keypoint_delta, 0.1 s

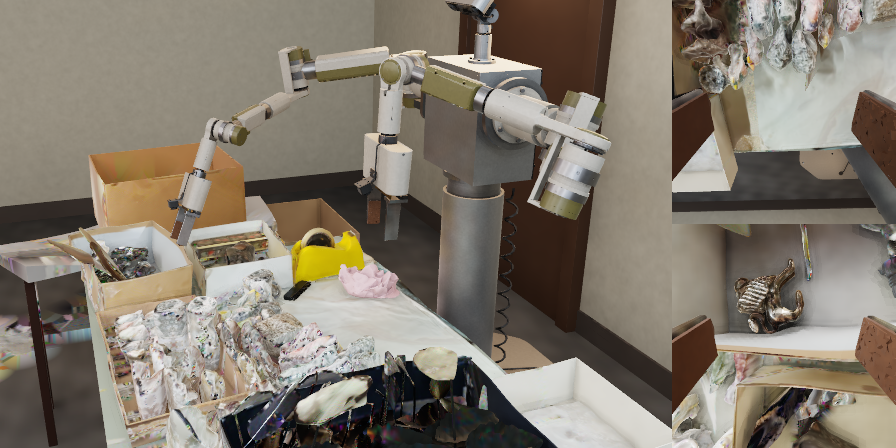R -408 726 1887, -30 90 -30, -36 18 91, 84. L 90 521 1421, -5 100 -1, -32 -1 95, 84. Camera 890, 0 34 94, 100 0 0

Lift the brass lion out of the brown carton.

R498499501498500501498499501 L500500500
